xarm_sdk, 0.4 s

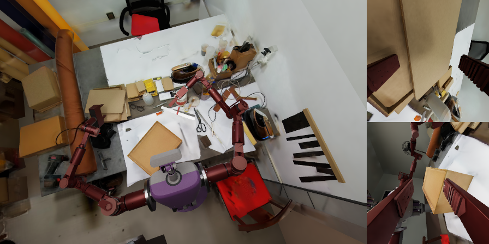R 535 -106 315, -44 86 -26, 33 -11 -94, 46. L 717 448 135, 62 -17 -76, 73 -24 64, 92. Camera 139 -80 1417, 22 -7 -97, -29 -96 0
right.set_servo_cartesian([534.8, -106.2, 315.3, -105.3, -13.9, 30.8])
right.set_gripper_position(421)
left.set_servo_cartesian([717.2, 447.9, 134.6, 139.9, -1.5, 73.2])
left.set_gripper_position(848)

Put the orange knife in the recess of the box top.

right.set_servo_cartesian([534.8, -106.2, 315.4, -105.3, -13.9, 30.8])
right.set_gripper_position(427)
left.set_servo_cartesian([711.8, 450.1, 154.1, 139.9, -1.4, 73.3])
left.set_gripper_position(850)
